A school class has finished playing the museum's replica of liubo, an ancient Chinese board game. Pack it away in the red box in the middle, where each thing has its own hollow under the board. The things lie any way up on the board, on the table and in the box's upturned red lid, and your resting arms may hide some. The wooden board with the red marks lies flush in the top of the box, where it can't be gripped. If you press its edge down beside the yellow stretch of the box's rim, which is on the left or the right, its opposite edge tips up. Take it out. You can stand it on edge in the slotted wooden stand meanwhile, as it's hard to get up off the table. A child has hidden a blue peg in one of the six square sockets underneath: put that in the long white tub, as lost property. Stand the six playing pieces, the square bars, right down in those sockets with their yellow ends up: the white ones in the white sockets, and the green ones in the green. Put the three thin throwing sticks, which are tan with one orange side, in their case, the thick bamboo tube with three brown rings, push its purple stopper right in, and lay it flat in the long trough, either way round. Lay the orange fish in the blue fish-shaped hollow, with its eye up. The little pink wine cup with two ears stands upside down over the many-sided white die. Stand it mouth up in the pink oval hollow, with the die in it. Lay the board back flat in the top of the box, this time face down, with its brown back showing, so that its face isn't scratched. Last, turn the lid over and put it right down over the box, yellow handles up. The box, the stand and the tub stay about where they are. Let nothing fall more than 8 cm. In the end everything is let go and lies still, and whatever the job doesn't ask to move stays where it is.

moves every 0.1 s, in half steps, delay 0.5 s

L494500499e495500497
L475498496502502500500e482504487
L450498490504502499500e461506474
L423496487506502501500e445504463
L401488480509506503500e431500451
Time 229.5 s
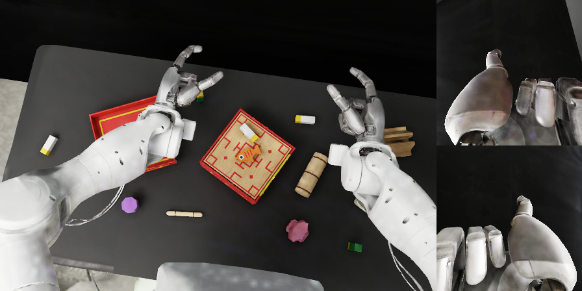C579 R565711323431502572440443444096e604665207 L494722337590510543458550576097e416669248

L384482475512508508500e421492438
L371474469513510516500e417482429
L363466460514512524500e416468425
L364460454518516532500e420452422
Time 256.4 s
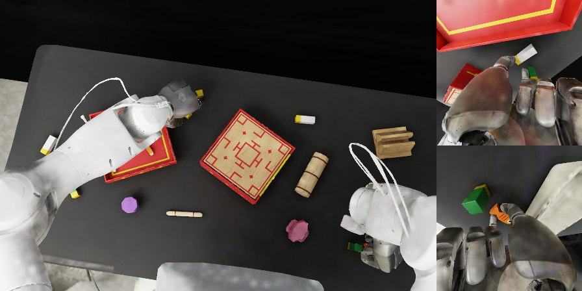C579 R597760231486599492468503595023e577634240 L477753319494599512561494579029e413665249

R500488500
R500476500
R502472502
R502476502e477478508
R502476502e473478509
R498474502
R500472502
R500472502
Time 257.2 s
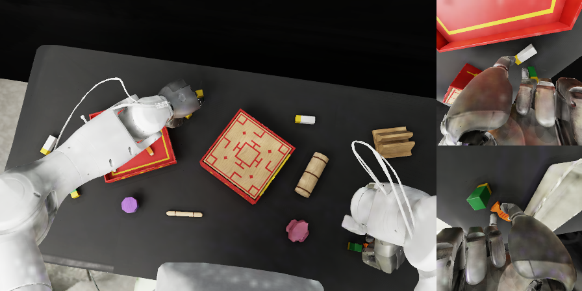C579 R596757230486599493468503595023e576631240 L477753319494599512561494579029e413665249

R500482500
R500480500
R500474500
R500472502
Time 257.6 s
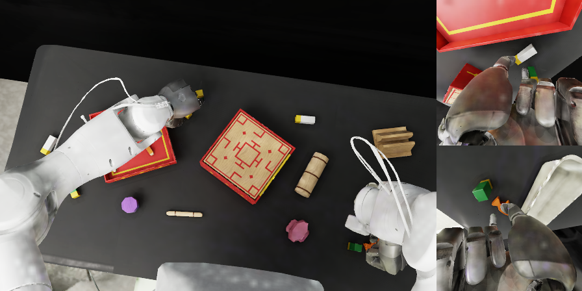C579 R597752231486599493468503595023e573626241 L477753319494599512561494579029e413665249

R500472502
R500482500
R500494500
Re490500504
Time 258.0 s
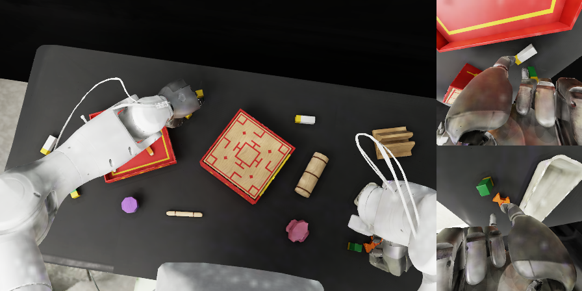C579 R597747230486599493468503595023e573621240 L477753319494599512561494579029e413665249

Re490500504
hold
hold
hold
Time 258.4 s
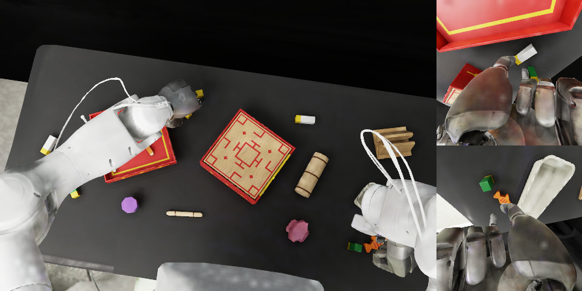C579 R597742231486599493468503595023e572617240 L477753319494599512561494579029e413665249

L500500498500500498500e498502498
L503500495497498496500e497506494
L506500489495494493500e494510491
L509500482490492488500e491514485
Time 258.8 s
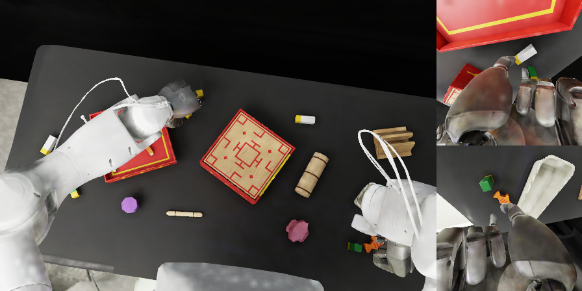C579 R597742231486599493468503595023e571617240 L477753319494599512561494579029e413665249

L509500480487488484500e489520482
L508498478487486482500e486524476
L504494477485484482500e483526472
L500492478484482478500e480526469
L495488481484480476500e479526463
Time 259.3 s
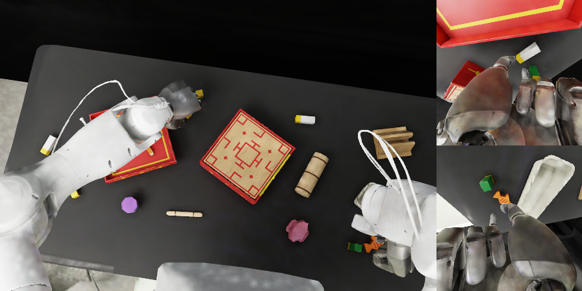C579 R597742231486599493468503595023e571617240 L478753317498600509558493581029e412667248

L485484482482480477500e477526459
L475480486482478477500e474524456
L466474490484476476500e472522452
L454470492486478476500e471518450
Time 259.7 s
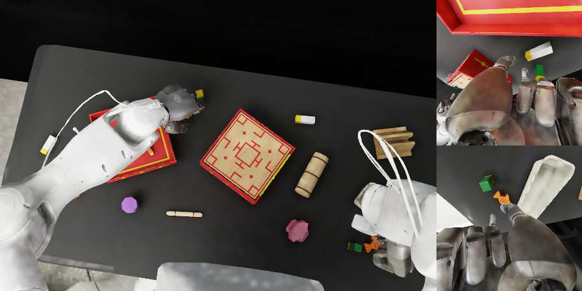C579 R597742231486599493468503595023e571617240 L480751313514599499546495589029e408672241

L444468495488478478500e469514448
L437464497488476480500e469510448
L428458496491478481500e469506447
L422456497493480483500e469500448
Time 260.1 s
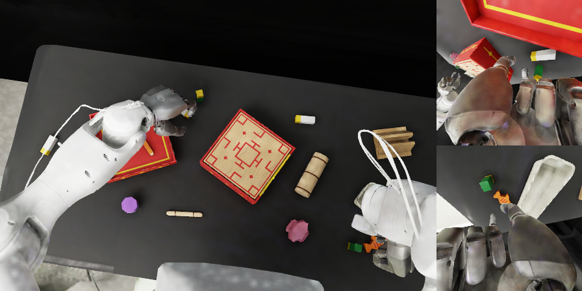C579 R597742231486599493468503595023e571617240 L477746310530595491532499595029e404677234

L418452498495480485500e471496450
L416448496498482486500e471492450
L418448494498484488500e474490454
L422444493500486490500e475486458
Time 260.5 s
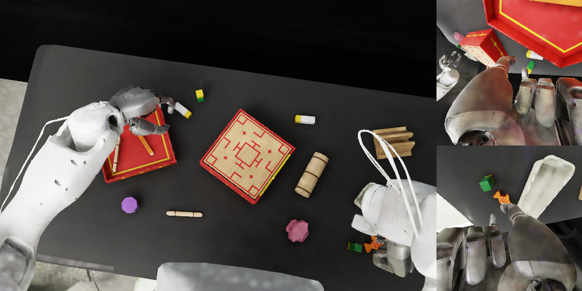C579 R597742231486599493468503595023e571617240 L465738310548587490515503599029e397679223

L428444492501488494500e475484462
L434444491501492496500e478482467
L442446492503494495500e481482471
L450450490503494495500e483482472
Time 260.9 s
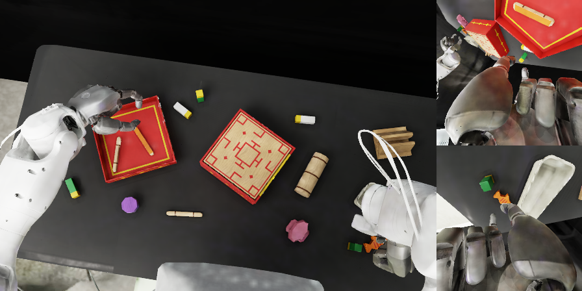C579 R597742231486599493468503595023e571617240 L447727310558581496501504600029e391678213

L458454491504494497500e486484476
L466460492e489486482
L476468492e492488487
L485476494502500500500e492490491
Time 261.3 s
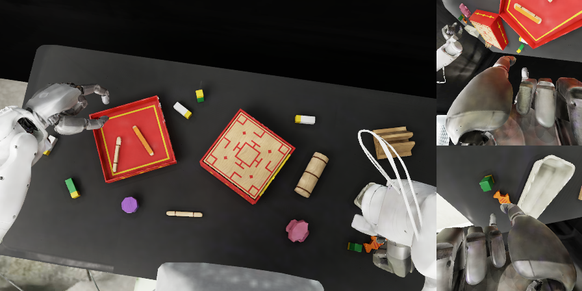C579 R597742231486599493468503595023e571617240 L432714309563578502493503600029e387675205

L491486497e495494493
L496496499e499498496
hold
hold
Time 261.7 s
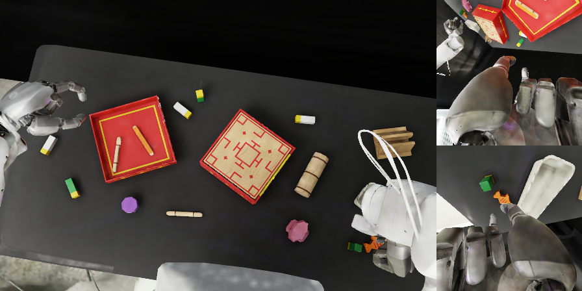C579 R597742231486599493468503595023e571617240 L423704307564577506490501599029e384672200

hold
hold
R498488502500498500500
R494476503500494500500
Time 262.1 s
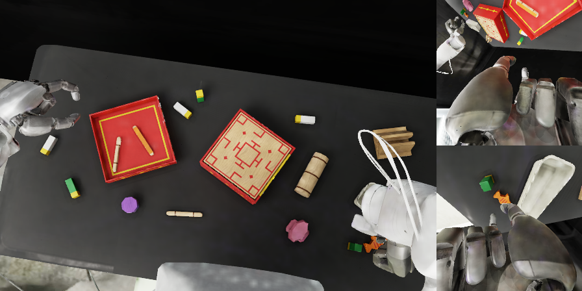C579 R597742231486599493468503595023e571617240 L422702307564577507490500599029e383671199

R495472505502490500500
R497472505502490500500
R497472505500492500500
R495472505500492500500
R495472505502492500500
R497474505502492500500
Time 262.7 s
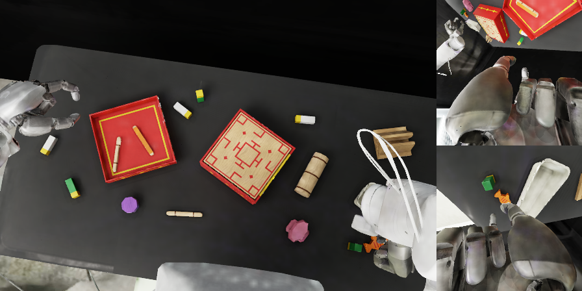C579 R596739231486599492466503594023e570614240 L422702307564577506490500599029e383671199

R495474507502490500508
R493474507502488500508
R493474507502488500500
R493472507502488500500e498472486
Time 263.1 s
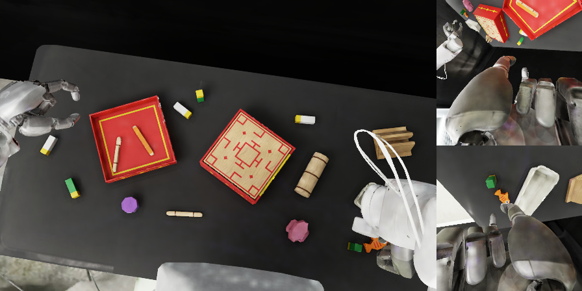C579 R595733232486599492460502592023e568608238 L422702307564577506490500599029e383671199

R491472508502488500500e500470486
R493474505502490500500
R493476505502490500500
R491476508502488500500
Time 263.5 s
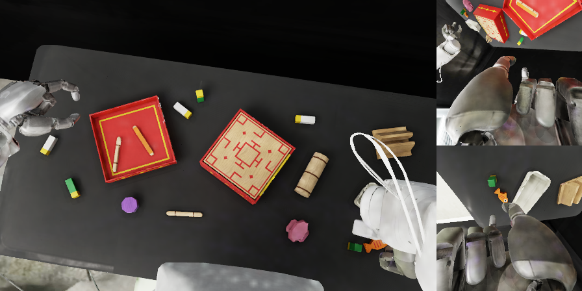C579 R594728232487599492453501588030e565603237 L422702307564577506490500599029e383671199

R491474510502486500500
R490474510504486499500
R489474508504486499500
R489474508502484500500e497474482
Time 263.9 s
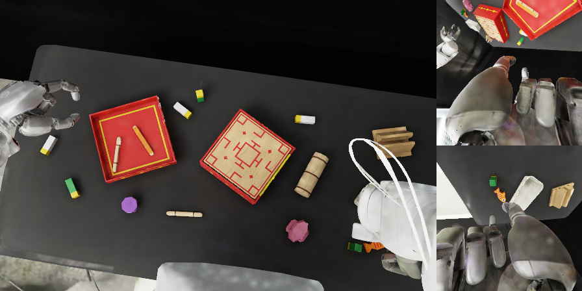C579 R592722234488599492446500584030e564597234 L422702307564577506490500599029e383671199

R493482507502488500500e504482487
R491482508502490500506
R490478510504484499506
R488476510504482499500
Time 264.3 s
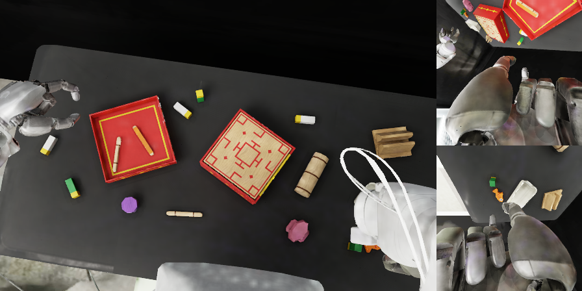C579 R590717235489599493439499579030e560592232 L422702307564577506490500599029e383671199

R488478510504484499500
R489482508502486500500
R488482510502484500500
R486480511504482499500e499480482
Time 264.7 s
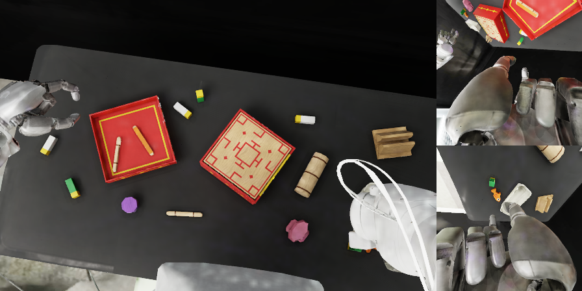C579 R588713236490599493431498572034e559587229 L422702307564577506490500599029e383671199

R486478513504482499500e503480479
R486478513504482499500
R484480511504480497506
R482482513504480497506
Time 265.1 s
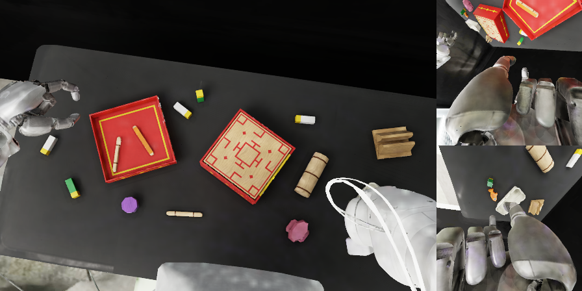C579 R586708238491599494423497564035e556583226 L422702307564577506490500599029e383671199

R482482513504480499500
R484482513504482499500e505484483
R484484513504480499500e508486485
R482486513504480499500
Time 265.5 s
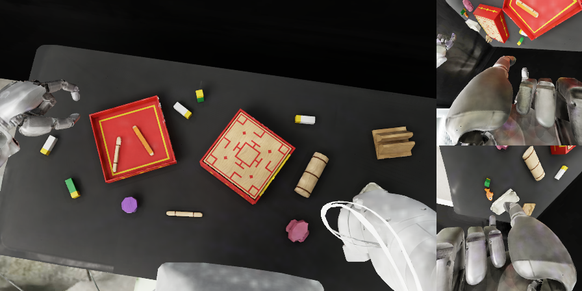C579 R583704240492600495415496553036e554579222 L422702307564577506490500599029e383671199

R480484516504478497500
R484488511502482498500
R484490511502482500506e506492489
R480490516504480499506e510492488
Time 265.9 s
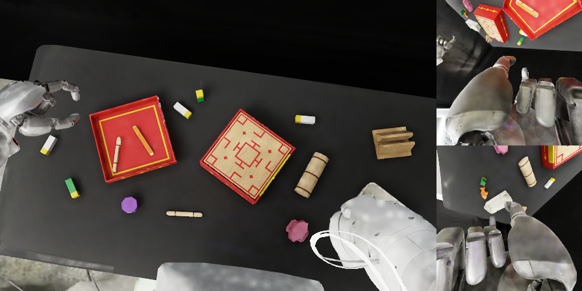C579 R579701243494600497408496540040e552576219 L422702307564577506490500599029e383671199

R480488516504480499500
R486490511502482498500
R484492511504482497500
R478494516504480499500e505496493
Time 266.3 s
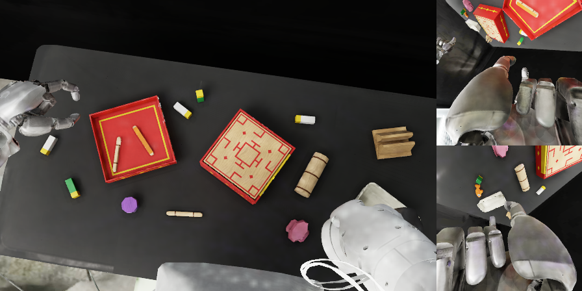C579 R575698246496600498404496526041e550574216 L422702307564577506490500599029e383671199

R476492516504478499500e509496494
R484494511502484500500
R484496513502484500507
R478498516504480499507
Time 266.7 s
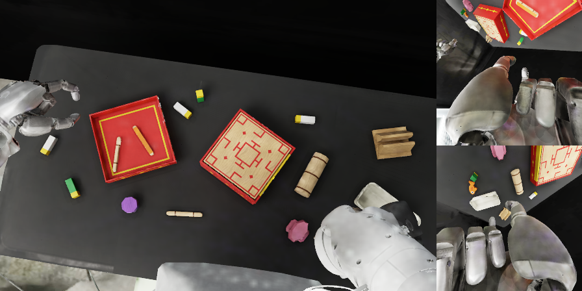C579 R572696248497600499401497512045e550572214 L422702307564577506490500599029e383671199

R476498516504478497500
R480498514502482498500e510500500
R480500514502482500500e517502503
R478502516502482502500
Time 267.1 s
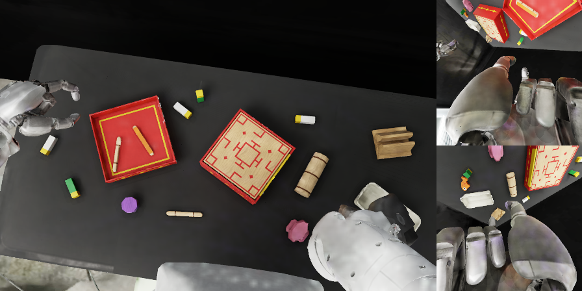C579 R568695251498600501400498499046e550572213 L422702307564577506490500599029e383671199

R476502516502480500500
R478504516502482500500
R478506516502482500507e508508511
R476508514502482500507e512508512
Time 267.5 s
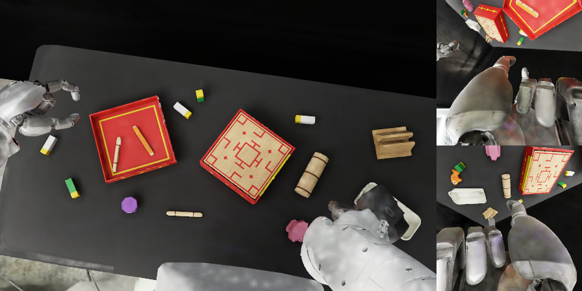C579 R563694254499600502401499484051e549572213 L422702307564577506490500599029e383671199

R478508514502484500500
R478508516502482500500
R482506513502486500500
R484510511502488502500e510510512
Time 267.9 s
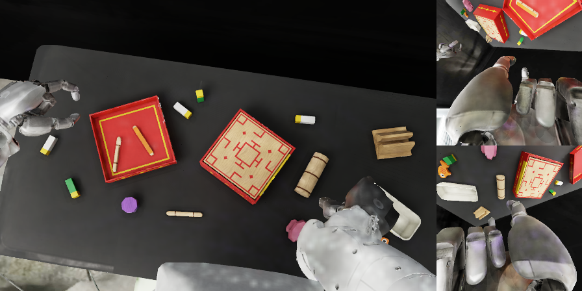C579 R559695258498600503404499471052e549572214 L422702307564577506490500599029e383671199

R480514514502486502500e515514518
R480514514500486502500
R480514514500486500500
R480516514502486500500
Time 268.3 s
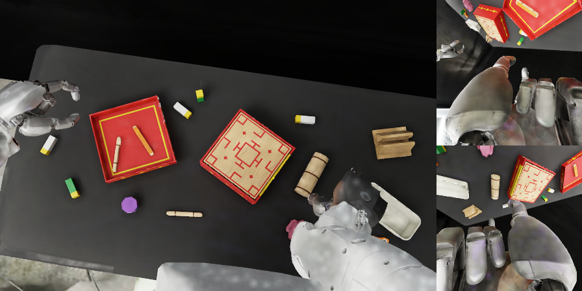C579 R554697261498600504409500459057e549574216 L422702307564577506490500599029e383671199

R486512511502490500500
R485512509500490502500e513514514
R484518511500490502500e515518518
R484520511500490502500
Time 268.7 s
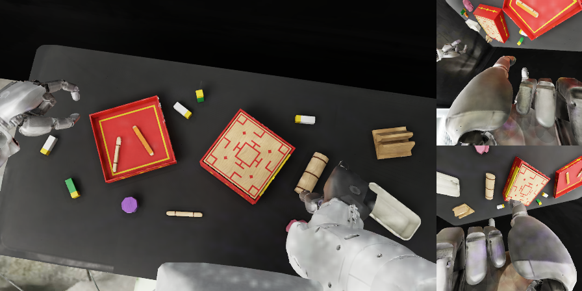C579 R551699264497600505413500450057e550576219 L422702307564577506490500599029e383671199

R484520511500490500500
R484520511502490500500
R484520511502488502500
R484520511500488502500e509522519
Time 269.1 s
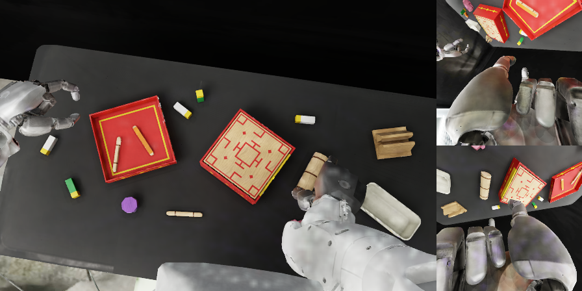C579 R547702266496600505418500443057e550579222 L422702307564577506490500599029e383671199

R489514508500494500500e512514512
R491516506500496500500
R489520508500494502500
R487524508500492502500
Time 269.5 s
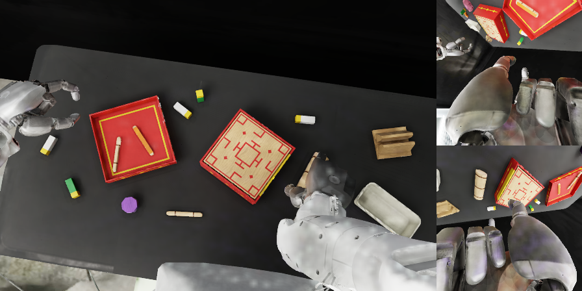C579 R544706268495600506422500437057e549583226 L422702307564577506490500599029e383671199

R487524508500492500500
R487524506500492500500
R487524506500492502500e507526517
R487526508500492502500e511526516
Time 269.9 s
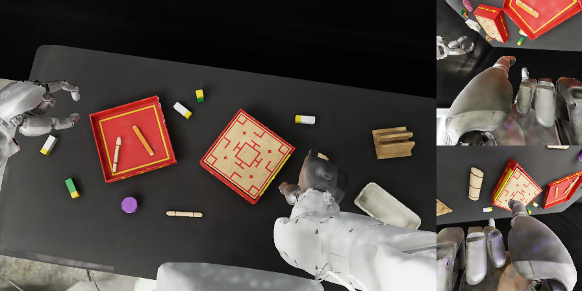C579 R541710270494600505425500433057e550587229 L422702307564577506490500599029e383671199

R489524508500494500500
R491524506500494500500
R493526505
R493526505500496500500
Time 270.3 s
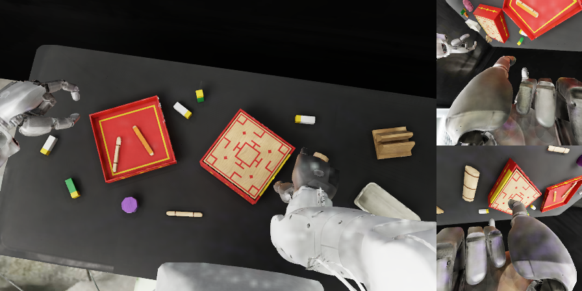C579 R539715272494600505429499429057e549592233 L422702307564577506490500599029e383671199

R490526504500494500500
R490524504500494500500e512526512
R492522503e516524511
R497518505500498500500
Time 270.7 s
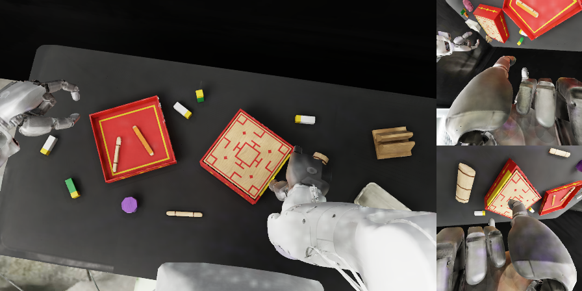C579 R537720273493600505432499426057e549597236 L422702307564577506490500599029e383671199

R494516503500496500500
R494516503
R494514503500496500500
R496512503
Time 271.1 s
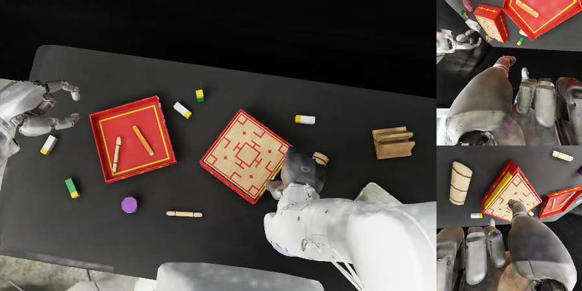C579 R535726274493600504435499424057e549602238 L422702307564577506490500599029e383671199

R496512501e511514506
R496510501e513514506
R498510502502498502500
R498508502
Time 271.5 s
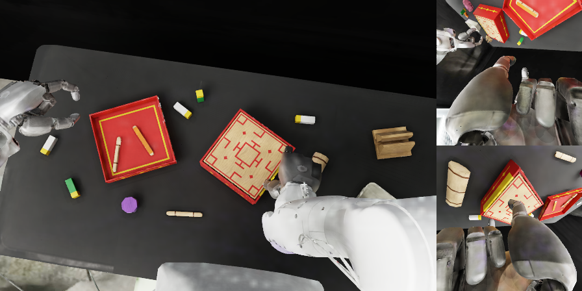C579 R534729275493600504437499423057e550605240 L422702307564577506490500599029e383671199

R498508500
R498506500
R498506500
R498506502
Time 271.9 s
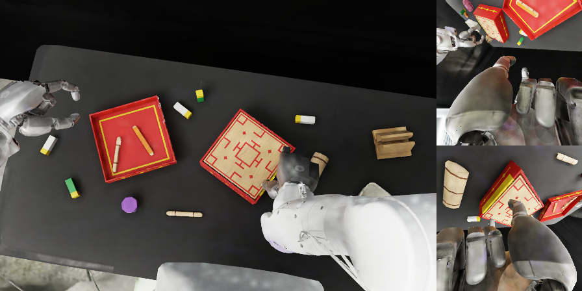C579 R534732275493600504438499422057e551608241 L422702307564577506490500599029e383671199

R498506502500498500500
R496506501
R496506501
R498506500
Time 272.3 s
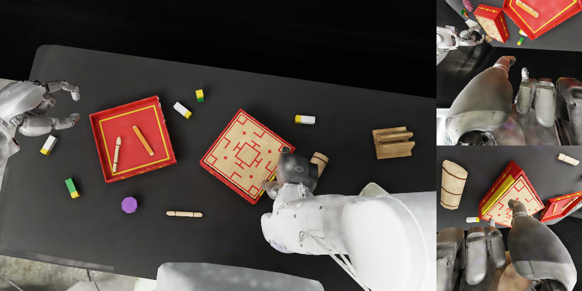C579 R534733275493600505438499422057e551610241 L422702307564577506490500599029e383671199

R498506500
R498506502500498500500
R498506502e511508502
R498504500e511508502
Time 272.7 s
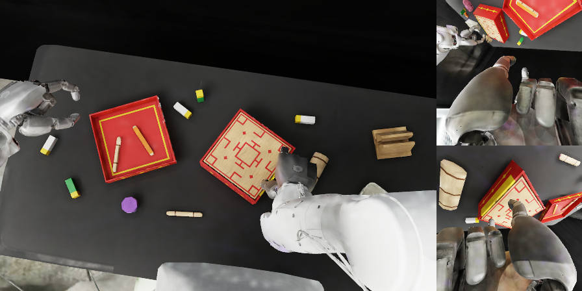C579 R533734276493600505439499421057e550611242 L422702307564577506490500599029e383671199

hold
hold
hold
hold
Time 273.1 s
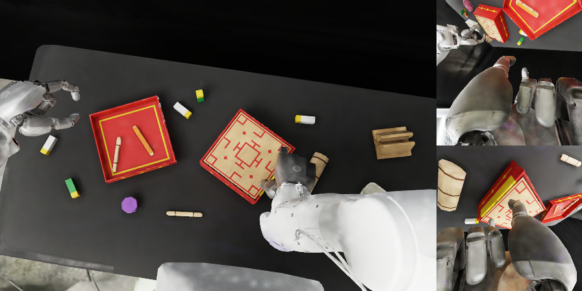C579 R533736276493600505439500421057e550612242 L422702307564577506490500599029e383671199

R500506500
R500512500
R500512500
R498510500
R498510500
R500508500
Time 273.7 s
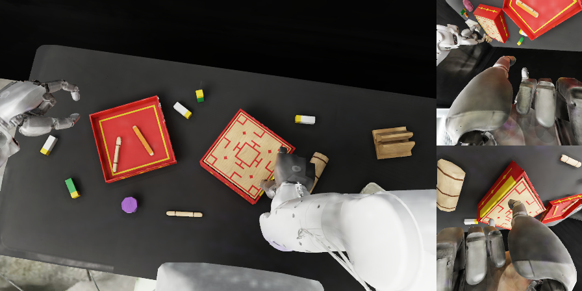C579 R533736276493600505439499421057e551613242 L422702307564577506490500599029e383671199

R500508500
R498506500
R498506500
R500506500
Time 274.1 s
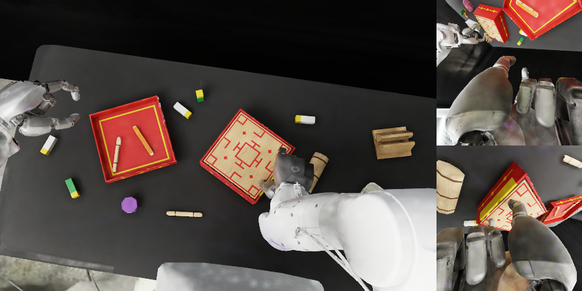C579 R533739276493600505439499421057e551615243 L422702307564577506490500599029e383671199

R500506500
R498504500
R498504500
R500506500
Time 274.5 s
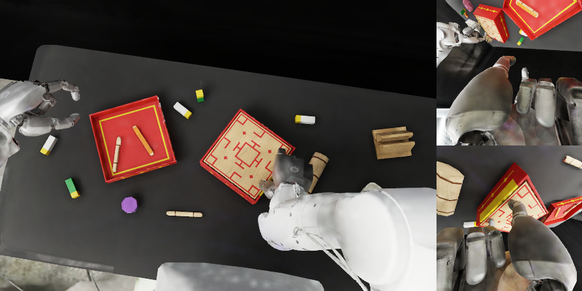C579 R533740276493600504439499421057e551617243 L422702307564577506490500599029e383671199

R500506500
hold
R498504500
R498506500
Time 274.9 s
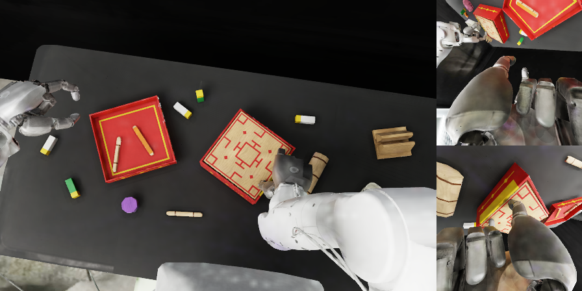C579 R533741276493600505439499421057e551618243 L422702307564577506490500599029e383671199

R500506500
Re510506500
hold
hold
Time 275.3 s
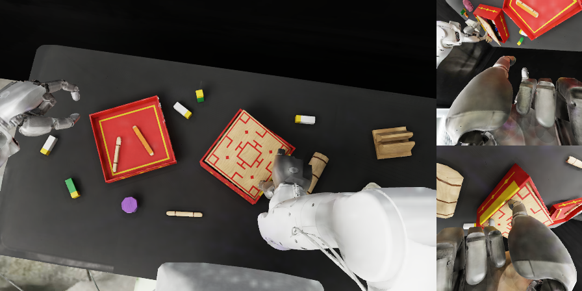C579 R533742276493600504439499421057e551619243 L422702307564577506490500599029e383671199

hold
hold
L502500502e502502500
L511500502499500496500e502504502
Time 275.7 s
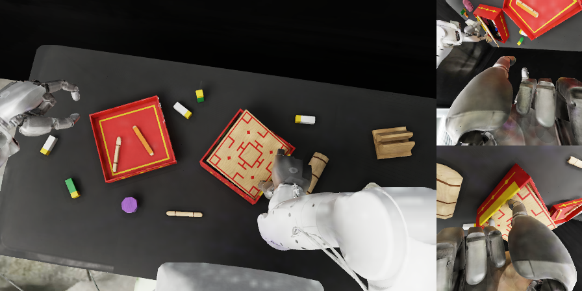C579 R533743276493600505439500421057e551620244 L422702307564577506490500599029e383671199

L523502504498498490500e503504506
L534502508496498487500e506506511
L542502509495500485500e509510517
L553502511493500483500e510510521
L561502512490500479500e510510525
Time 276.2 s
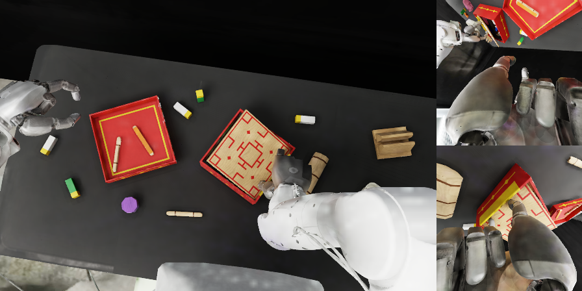C579 R533743276493600505439500421057e552620244 L423702307565576506490500600029e383671200

L569500513490500477500e513510528
L577500513490502475500e516510532
L581500513486502476500e516510536
L585498512484502476500e517508540
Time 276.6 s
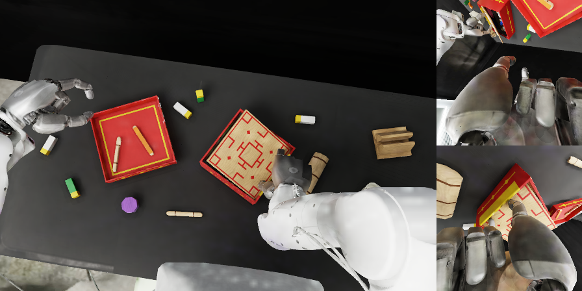C579 R533743276493600505439500421057e552620244 L431703308572569504490505599029e385673202

L591498509482502475500e519506541
L592498507478502477500e520502543
L594500502474504480500e520500547
L593500500473504482500e521496549
